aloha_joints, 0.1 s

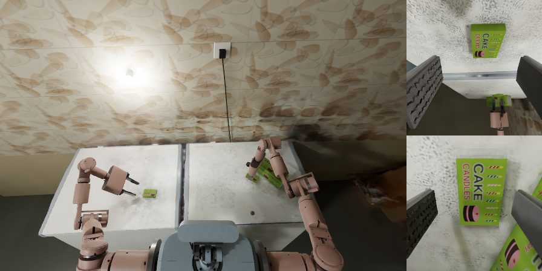R joints -24 80 58 -38 33 98 -46, 591 -309 46, 0 1 -100, 84 -54 -1, 72. L joints -124 -58 94 -77 -74 109 -99, 457 445 93, -2 -66 -75, 100 -5 1, 69. Camera -118 5 1244, 66 1 -75, 1 -100 -1
[-2.167, -1.020, 1.635, -1.343, -1.295, 1.910, -1.734, 0.84, -0.411, 1.401, 1.013, -0.655, 0.584, 1.714, -0.807, 0.87]

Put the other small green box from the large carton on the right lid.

[-2.167, -1.020, 1.635, -1.343, -1.295, 1.910, -1.734, 0.85, -0.432, 1.415, 0.997, -0.655, 0.555, 1.658, -0.792, 0.81]
